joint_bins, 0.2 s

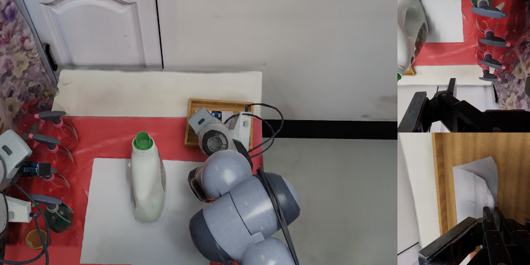R joints 49 43 -30 -117 -2 188 -55, 684 -78 48, 61 -2 -80, -80 2 -61, 8. L joints 4 -62 7 -159 1 126 8, 352 362 395, 48 -2 -88, -1 100 -3, 87. Camera -141 -60 1420, 51 2 -86, 5 -100 0

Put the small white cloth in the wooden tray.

128 128 128 128 128 128 128 0 128 128 128 128 128 128 128 255
